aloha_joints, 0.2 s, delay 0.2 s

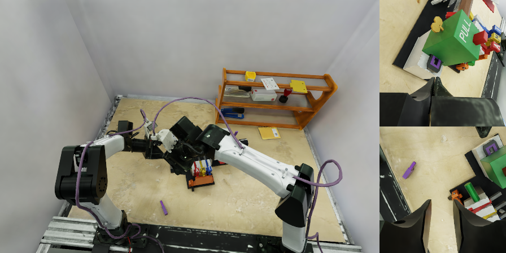R joints 62 114 111 -56 -12 -9, 215 112 183, 6 53 -84, 94 -30 -12, 30. L joints 6 98 52 -23 67 22, 310 191 96, 24 -90 -37, -62 -44 65, 0. Camera -83 53 819, 62 4 -79, 8 -100 2
[0.097, 1.708, 0.912, -0.398, 1.162, 0.390, 0.00, 1.073, 1.993, 1.930, -0.980, -0.217, -0.149, 0.34]

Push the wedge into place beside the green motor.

[0.097, 1.708, 0.912, -0.398, 1.162, 0.390, 0.00, 1.223, 1.995, 1.845, -0.892, 0.081, 0.261, 0.34]
